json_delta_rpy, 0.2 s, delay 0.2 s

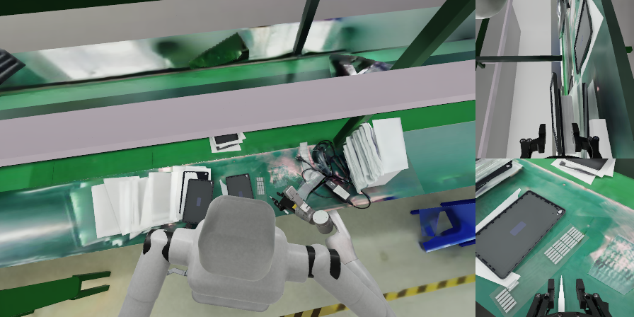R 267 -163 70, 47 63 -62, 80 -60 0, 29. L 87 225 81, 87 -48 1, 0 -1 -100, 36. Camera -4 13 1210, 36 2 -93, 10 -99 2

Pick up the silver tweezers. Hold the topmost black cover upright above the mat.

{"right": {"position": {"x": -0.8, "y": -2.6, "z": -4.3}, "rotation": {"roll": 0.1, "pitch": -0.2, "yaw": 0.1}, "grip": 0.43}, "left": {"grip": 0.52}}
